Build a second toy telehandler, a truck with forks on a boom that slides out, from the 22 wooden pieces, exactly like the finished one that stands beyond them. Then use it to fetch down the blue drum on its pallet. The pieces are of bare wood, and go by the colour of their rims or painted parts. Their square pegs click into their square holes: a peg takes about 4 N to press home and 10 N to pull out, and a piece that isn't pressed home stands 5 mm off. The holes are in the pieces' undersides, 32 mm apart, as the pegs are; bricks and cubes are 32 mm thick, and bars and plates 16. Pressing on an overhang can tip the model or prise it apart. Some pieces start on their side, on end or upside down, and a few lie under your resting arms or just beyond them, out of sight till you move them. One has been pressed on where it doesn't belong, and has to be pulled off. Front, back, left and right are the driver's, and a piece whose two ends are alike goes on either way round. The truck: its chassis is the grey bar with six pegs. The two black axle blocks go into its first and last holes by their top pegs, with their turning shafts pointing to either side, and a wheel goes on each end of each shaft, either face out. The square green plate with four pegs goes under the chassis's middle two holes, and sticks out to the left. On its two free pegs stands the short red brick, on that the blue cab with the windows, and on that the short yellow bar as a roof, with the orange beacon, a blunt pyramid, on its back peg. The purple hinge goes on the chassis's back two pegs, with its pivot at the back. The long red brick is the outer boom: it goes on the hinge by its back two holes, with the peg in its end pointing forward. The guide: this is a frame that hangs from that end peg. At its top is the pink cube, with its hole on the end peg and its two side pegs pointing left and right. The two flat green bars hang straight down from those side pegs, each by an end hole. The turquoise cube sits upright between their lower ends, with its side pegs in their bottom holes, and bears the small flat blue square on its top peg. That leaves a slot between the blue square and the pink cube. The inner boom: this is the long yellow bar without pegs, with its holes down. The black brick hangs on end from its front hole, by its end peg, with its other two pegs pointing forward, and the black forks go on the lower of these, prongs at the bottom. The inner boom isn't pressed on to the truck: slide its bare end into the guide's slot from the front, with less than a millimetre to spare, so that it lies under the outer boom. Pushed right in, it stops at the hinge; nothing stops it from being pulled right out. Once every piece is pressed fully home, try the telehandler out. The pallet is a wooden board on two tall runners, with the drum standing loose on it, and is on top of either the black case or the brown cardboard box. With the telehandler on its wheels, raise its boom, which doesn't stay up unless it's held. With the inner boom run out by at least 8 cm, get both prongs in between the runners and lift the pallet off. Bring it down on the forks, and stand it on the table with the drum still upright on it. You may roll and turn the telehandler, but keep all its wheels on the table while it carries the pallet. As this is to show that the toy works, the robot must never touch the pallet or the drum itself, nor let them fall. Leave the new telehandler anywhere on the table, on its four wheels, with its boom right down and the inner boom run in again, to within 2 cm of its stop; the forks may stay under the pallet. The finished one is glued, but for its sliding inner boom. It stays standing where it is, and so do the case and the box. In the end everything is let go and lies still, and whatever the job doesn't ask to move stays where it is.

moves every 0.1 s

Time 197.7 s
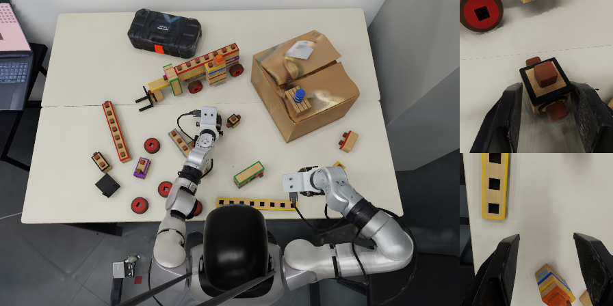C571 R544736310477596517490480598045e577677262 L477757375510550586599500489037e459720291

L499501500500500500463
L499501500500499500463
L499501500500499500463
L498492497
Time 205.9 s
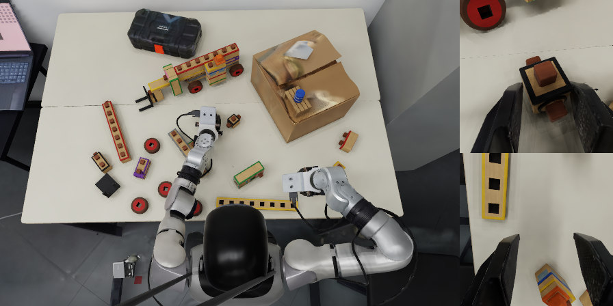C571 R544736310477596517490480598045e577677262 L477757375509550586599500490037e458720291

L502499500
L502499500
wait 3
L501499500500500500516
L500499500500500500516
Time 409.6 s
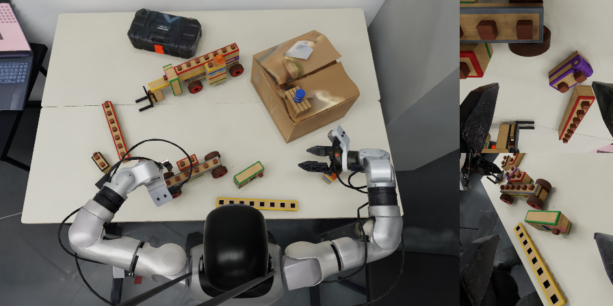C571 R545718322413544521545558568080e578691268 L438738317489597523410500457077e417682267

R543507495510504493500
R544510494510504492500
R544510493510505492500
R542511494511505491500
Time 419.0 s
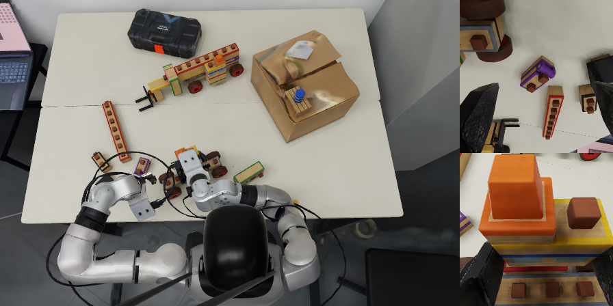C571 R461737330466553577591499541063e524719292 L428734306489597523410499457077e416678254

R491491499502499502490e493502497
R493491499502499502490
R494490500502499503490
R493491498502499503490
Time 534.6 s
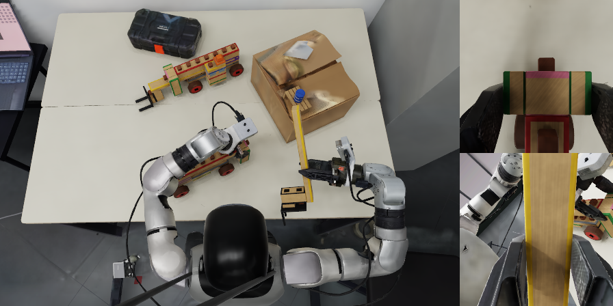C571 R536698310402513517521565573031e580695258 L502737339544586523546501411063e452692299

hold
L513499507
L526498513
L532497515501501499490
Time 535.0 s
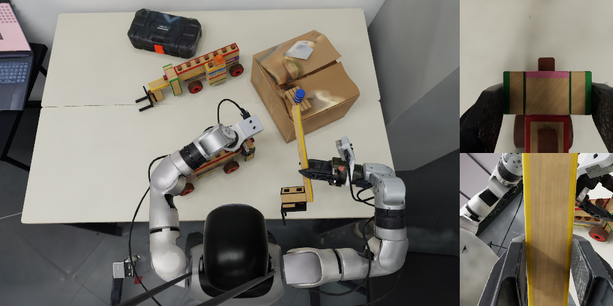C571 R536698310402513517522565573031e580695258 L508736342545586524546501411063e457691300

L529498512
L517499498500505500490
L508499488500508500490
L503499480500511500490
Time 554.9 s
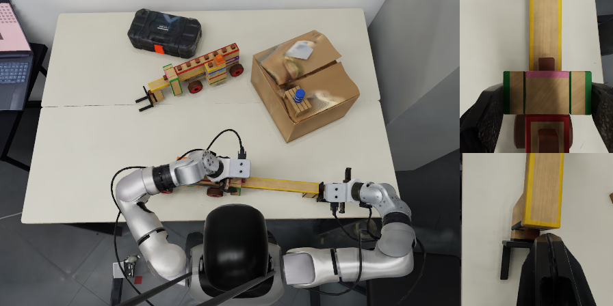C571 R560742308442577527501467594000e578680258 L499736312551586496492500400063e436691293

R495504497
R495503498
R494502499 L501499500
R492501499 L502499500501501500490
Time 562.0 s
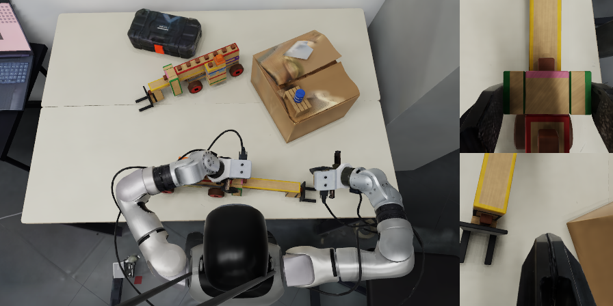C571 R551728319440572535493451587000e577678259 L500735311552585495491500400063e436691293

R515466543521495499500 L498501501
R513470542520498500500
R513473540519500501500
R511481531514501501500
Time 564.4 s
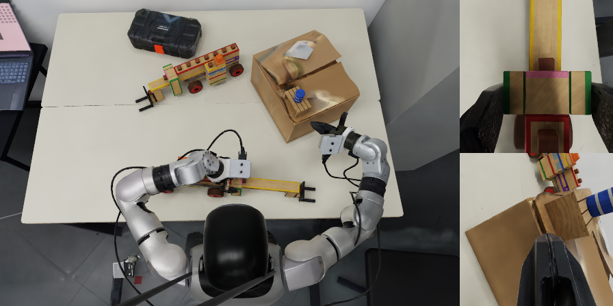C571 R551719349429539558509423563000e571702279 L499736311552585495492500400063e436691293

R501499501
hold
hold
hold
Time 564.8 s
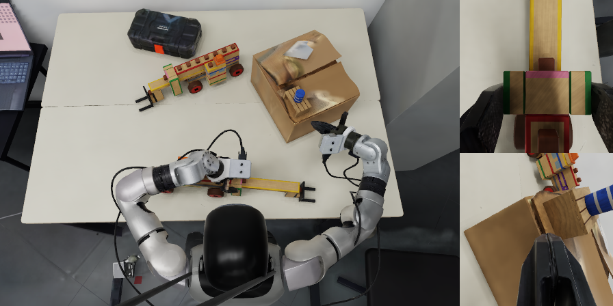C571 R552719350429539559510423563000e571702280 L499736311552585495492500400063e435691293

L491495497500501498490
L481490494499503496490
L478484497499503493490
L483481500499503491490
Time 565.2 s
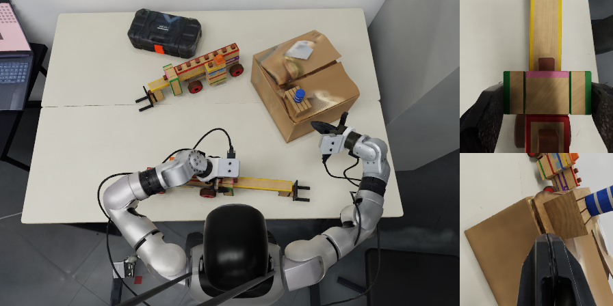C571 R552719350429539559510423563000e571702280 L493733311555583495492499400063e430690289

L488479503500501490490
L489479506500499490490
L491478507500498490490
L491478509500497490490
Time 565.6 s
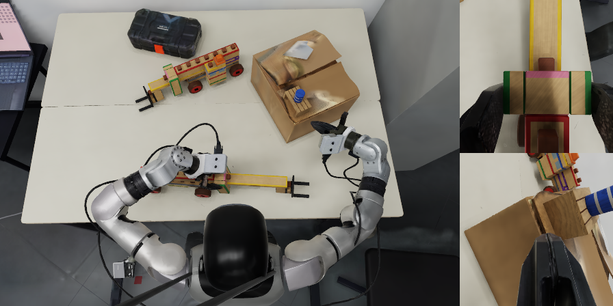C571 R552719350429539559510423563000e571702280 L488727312563577494492499400063e424689283

L491478510500496490490
L491478510500496489490
L491478510500496489490
L491479510500496489490
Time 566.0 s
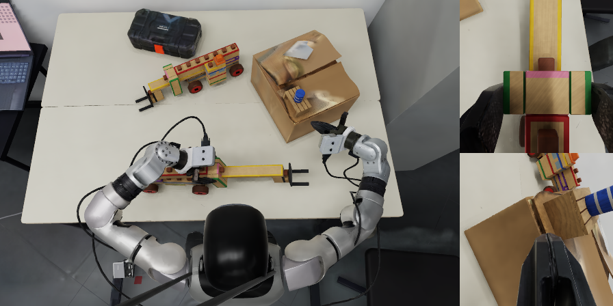C571 R552719350429539559510423563000e571702280 L484721315572569498498499400063e421688278

L491481511500495491490
L490483514501493492490
L490487516501492494490
L491491517501491496490
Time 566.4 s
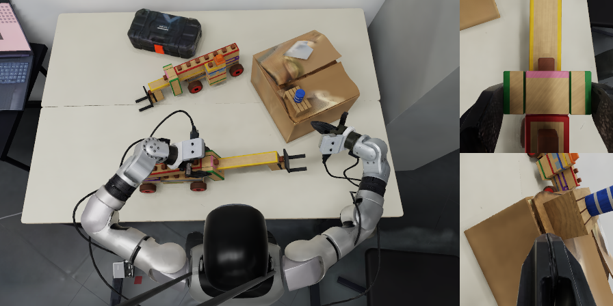C571 R552719350429539559510423563000e571702280 L480717319576565503505499400063e420688276

L491494518501490497490
L491495519501489498490
L490495519501489498490
L491495519501489498490
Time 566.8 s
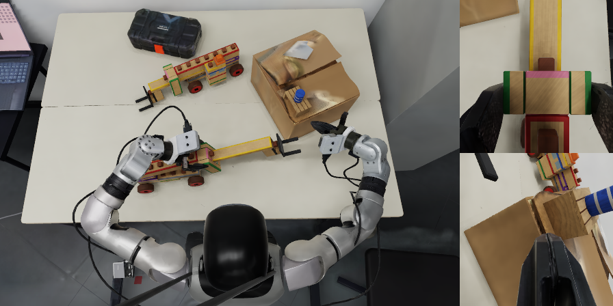C571 R552719350429539559510423563000e571702280 L476717325576564513517499401063e420688276

L491494518501489498490
L491495518501489498490
L495495512500493498490
L495494511500494498490
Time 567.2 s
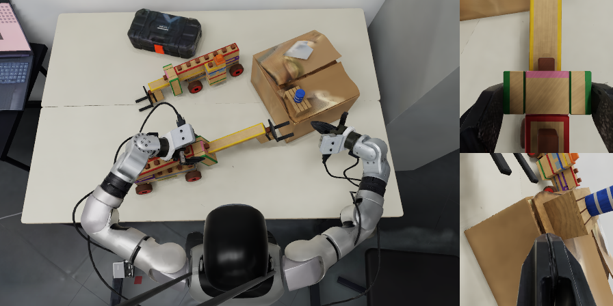C571 R552719350429539559510423563000e571702280 L473717330574564520527500404063e420688276

L496494510501494498490
L495494511501494498490
L498494508501496498490
L497494508501496498490
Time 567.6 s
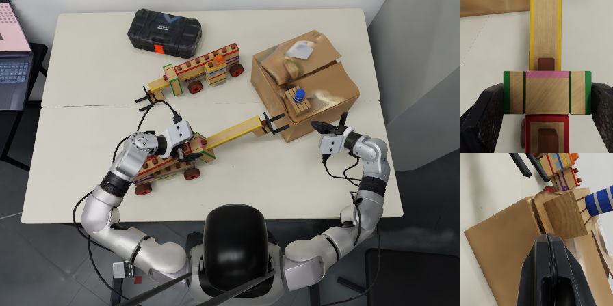C571 R552719350429539559510423563000e571702280 L471717332573564525533499405063e420688277

L498494508501496498490
L497494509501495498490
L496494509501495498490
L498494507501496499490
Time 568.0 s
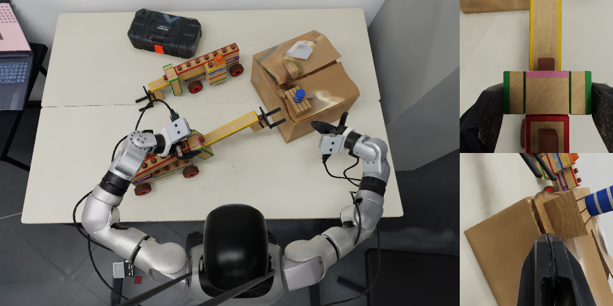C571 R552719350429539559510423563000e571702280 L470717335571564528537499407063e420688277

L500494504
L501494503
L502494502
L502494502
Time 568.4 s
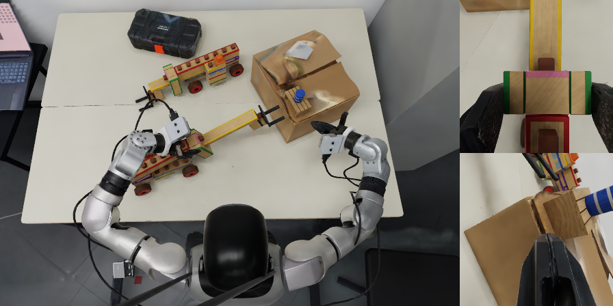C571 R552719350429539559510423563000e571702280 L470717335571564529539499408063e420688277

L502494502
L502495501
L501496501
L501497501
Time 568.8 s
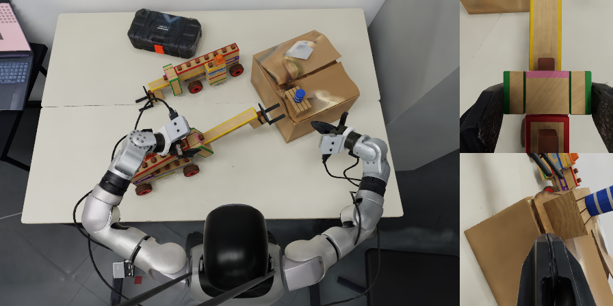C571 R552719350429539559510423563000e571702280 L470716335571564530539499408063e420687277

hold
hold
hold
hold
L505500502
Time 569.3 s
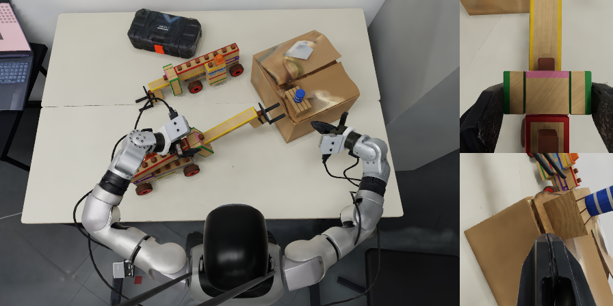C571 R552719350429539559510423563000e571702280 L470716336572563530539499408063e421687278

L509501504500499501490
L512501506
L511502507
L511503507
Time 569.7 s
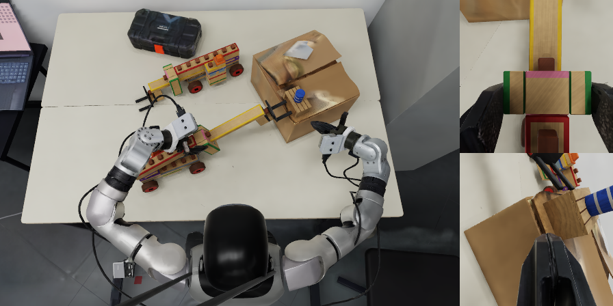C571 R552719350429539559510423563000e571702280 L475715337572563530538500408063e423688281

L511503507
L511503507499498500490
L511502507
L511502506
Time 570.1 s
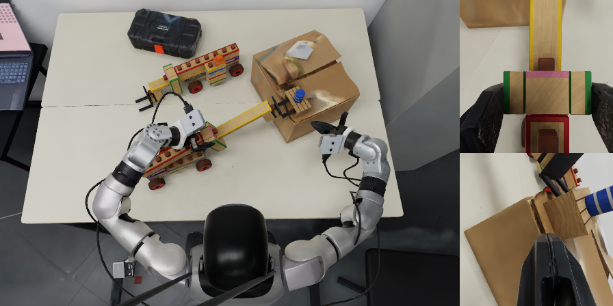C571 R552719350429539559510423563000e571702280 L479715340572563531539500408063e425688284

L509501505
L507502504500499500490
L504502502
L504502502
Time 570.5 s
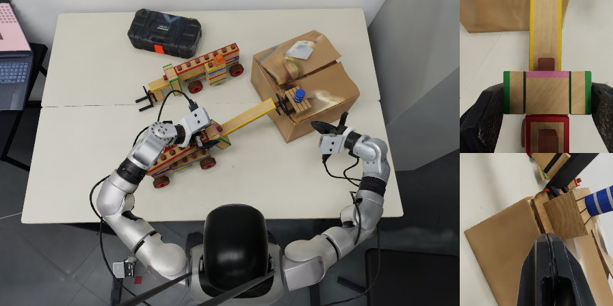C571 R552719350429539559510423563000e571702280 L483715341572562531540500408063e427689286

L505502503
L507502503
L506502503
L503502502
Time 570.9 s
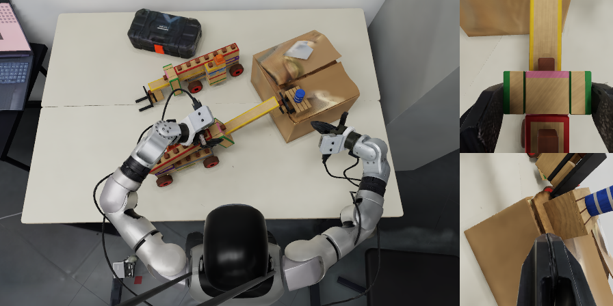C571 R552719350429539559510423563000e571702280 L485715342572562532540500408063e429689287

L500502500
L499503500
L499503499
L499503499
L499503499
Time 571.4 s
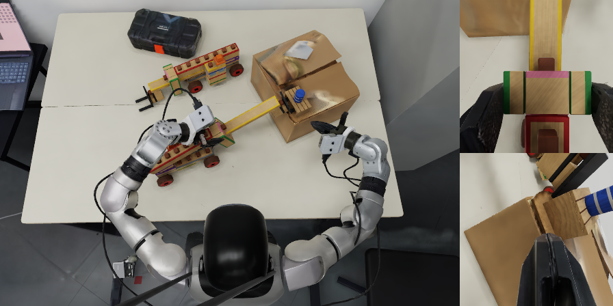C571 R552719350429539559510423563000e571702280 L485715343572562532540500408063e429689288

L499503500
L499502500
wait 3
L499499500500500499490
L497497499
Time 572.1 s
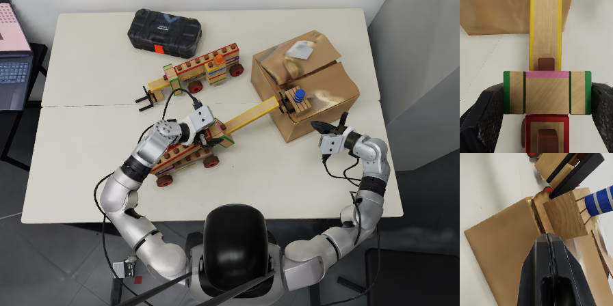C571 R552719350429539559510423563000e571702280 L485715343572562532540500409063e429689288

L497496499501499498490
L497494499502499497490
L498494499502500496490
L499493499502501496490
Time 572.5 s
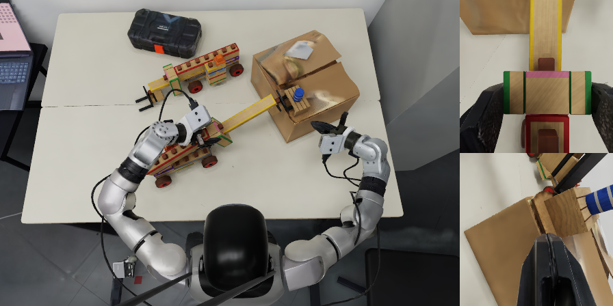C571 R552719350429539559510423563000e571702280 L483714343572561534542500409063e427689286

L500493499502501496490
L500492498502501496490
L500491498502501495490
L500491498502501495490
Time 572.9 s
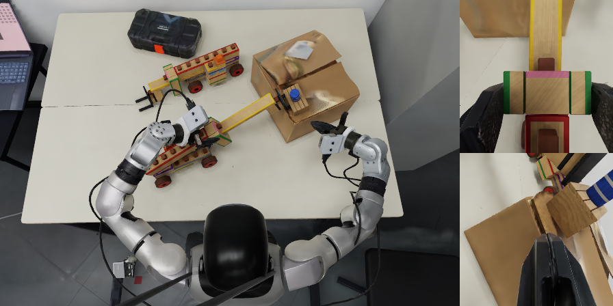C571 R552719350429539559510423563000e571702280 L482713342574558534542500409063e426689285

L501493499502501496490
L502495499501501497490
L502496499
L502496499
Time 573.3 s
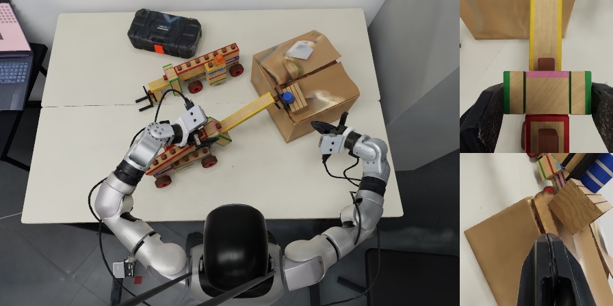C571 R552719350429539559510423563000e571702280 L482712342575557535542500409063e426689285

L502496500
L502497500
L501498500
hold
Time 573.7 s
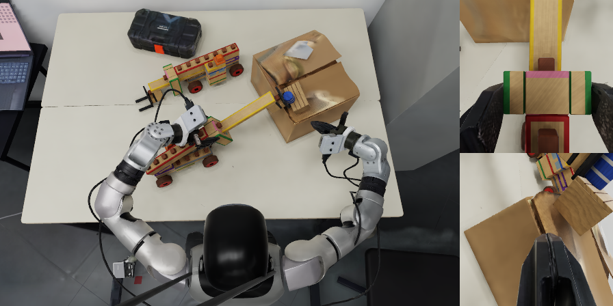C571 R552719350429539559510423563000e571702280 L482711342576556535542500409063e426689285

hold
hold
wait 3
L495501497
L489501495500499501490
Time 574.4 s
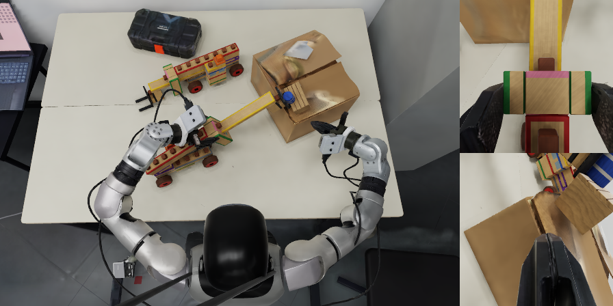C571 R552719350429539559510423563000e571702280 L482711342576555534542500409063e425689284

L482501493
L480502491
L477502490
L476501489
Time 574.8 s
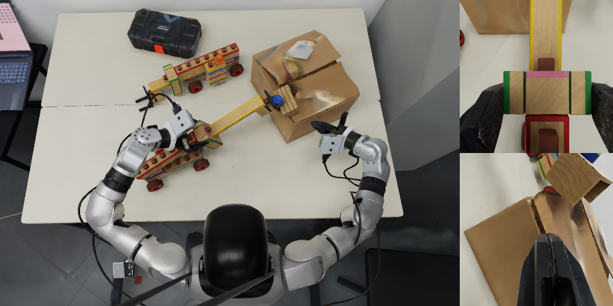C571 R552719350429539559510423563000e571702280 L475711339575556535543500410063e422689280

L476500488
L476500488
L476500488
L476500488
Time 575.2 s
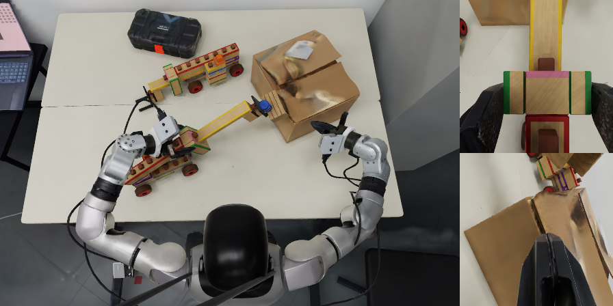C571 R552719350429539559510423563000e571702280 L466711335575556535543500410063e418687273

L475501489
L475500489
L475500489
L474500489
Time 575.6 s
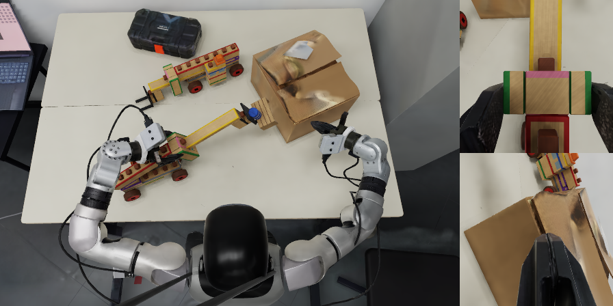C571 R552719350429539559510423563000e571702280 L457711330576556534541500409063e416685266

L473501489
L473501489
L477504491499499501490
L481507493498498502490
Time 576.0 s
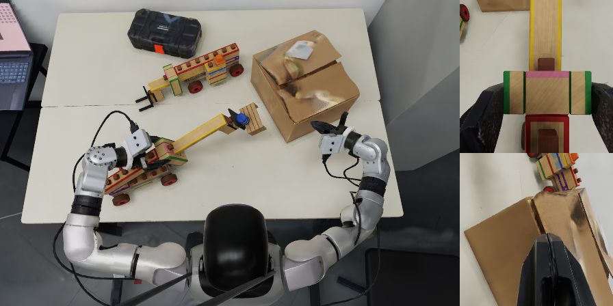C571 R552719350429539559510423563000e571702280 L450711326576556533540501408063e415684261

L491513498497498505490
L497519502495497508490
L502523503494498510490
L502525503494498511490
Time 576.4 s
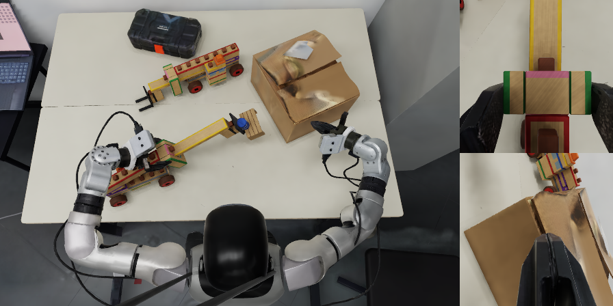C571 R552719350429539559510423563000e571702280 L450715326572562531540500408063e415684263

L501525503494497511490
L501525503494497511490
L500525503494497511490
L499525502494497511490
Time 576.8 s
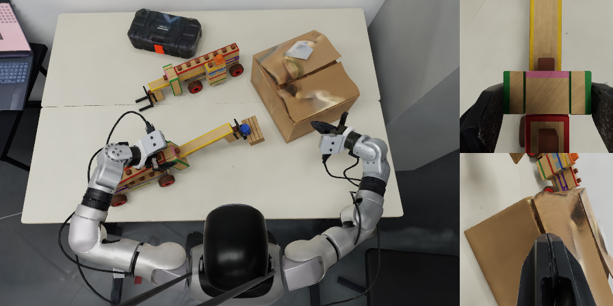C571 R552719350429539559510423563000e571702280 L453722327565571528540500408063e416686266

L498526502494497511490
L498525501494497511490
L496520501495497508490
L494517500496497507490e501508505
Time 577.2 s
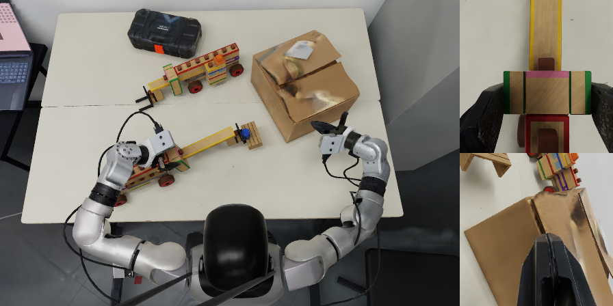C571 R552719350429539559510423563000e571702280 L454727328559577526541500409063e417687269

L495516500496498507490
L495515500497498507490
L496512500497498506490
L496512500497498506490
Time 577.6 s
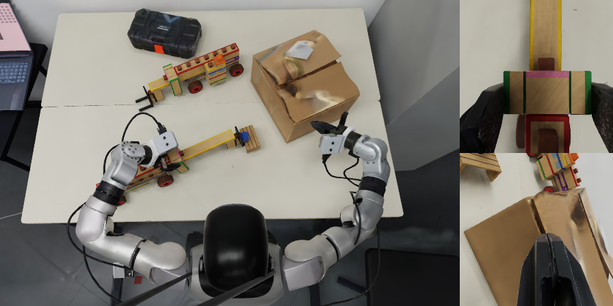C571 R552719350429539559510423563000e571702280 L454731329554580524541500409063e417690271

L496513500497498506490
L495514500497498506490
L495513499497498506490
L495510499498498505490
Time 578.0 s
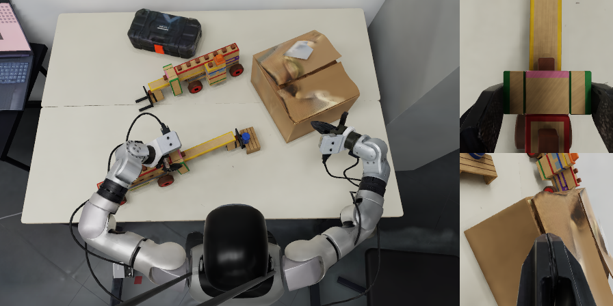C571 R552719350429539559510423563000e571702280 L454733329552583523541500409063e418690273

L494507499498498504490
L494506499498498503490
L494506499498498503490
L495506499499498503490
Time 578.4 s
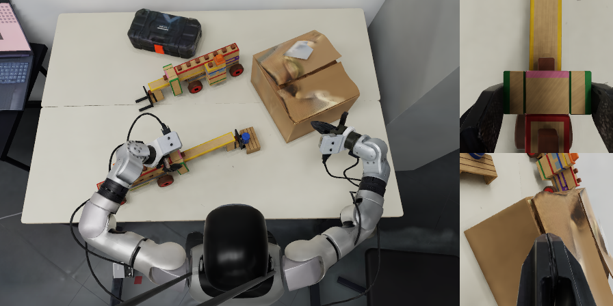C571 R552719350429539559510423563000e571702280 L454734329550584523541500409063e418690273

L496505499
L497503499
L497502499
L498502499
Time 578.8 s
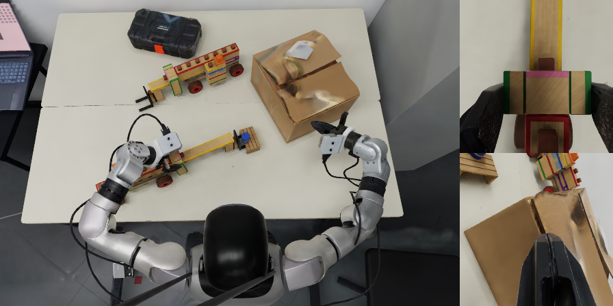C571 R552719350429539559510423563000e571702280 L453735329549584523542500409063e418690273

L499501500
hold
hold
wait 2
R489489506493501503500
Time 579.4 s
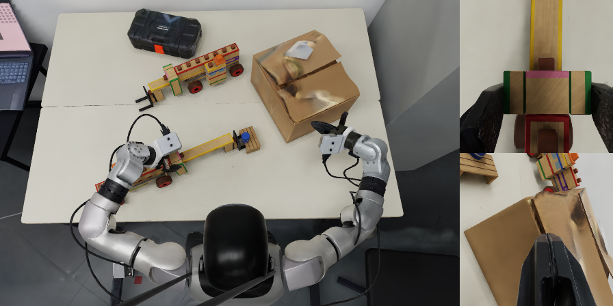C571 R551719350429540558510424564000e571701280 L453735329548584523543500410063e418690273

R477479512486503506500
R468478513481503507500
R467487511479503507500
R467496507478503506500
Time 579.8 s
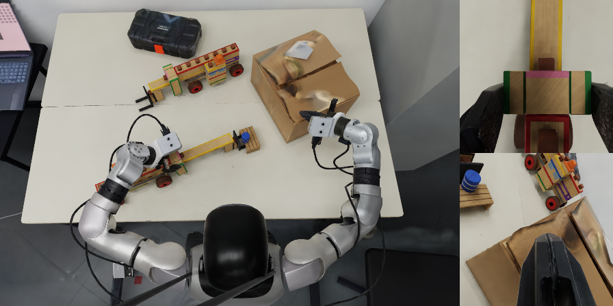C571 R541711355428545552517438577000e570697283 L453735329548585523543500410063e418690273

R467499504477503506500
R465505500477503505500
R462509498477503504500
R462515495479502503500
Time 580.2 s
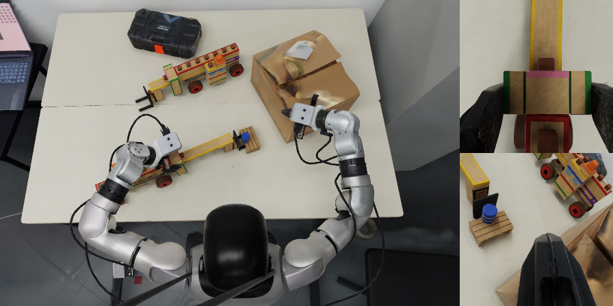C571 R528713355426554541522462590000e567695287 L453735329548585523543500410063e418690273

R463518494481502502500
R470517494485502501500
R471518494488502501500
R470521494489501501500
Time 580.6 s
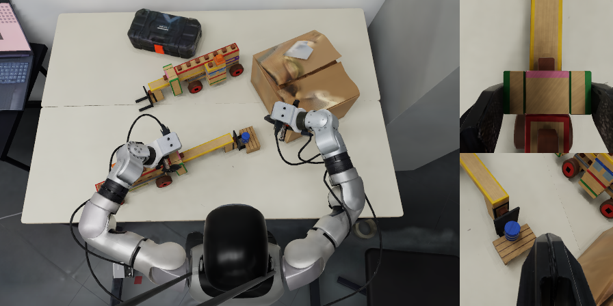C571 R517720353426559532525480595000e563696291 L453735329548585523543500410063e418690273

R469522494489501501500
R471524494490501500500
R472523495492501500500
R474522495493501500500
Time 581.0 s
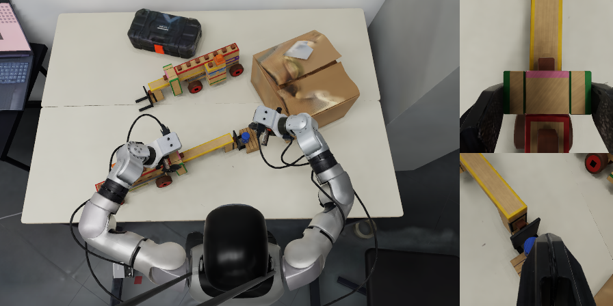C571 R506729350426562525525491596000e558700293 L453735329548585523543500410063e418690273

R483516497495501500500
R489515498496501500500
R490514499497501500500
R489514498
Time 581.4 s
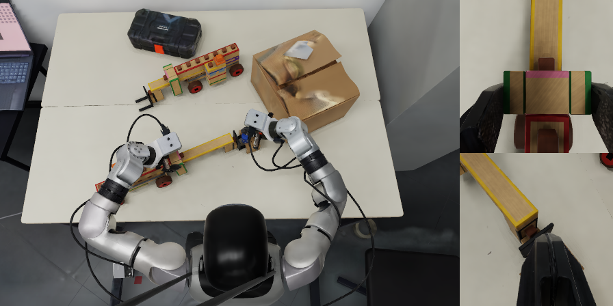C571 R501735349426563522526497596000e555702295 L453735329548585523543500410063e418690273

R491512499498501500500
R493510499
R494507500
R494507500499500499500
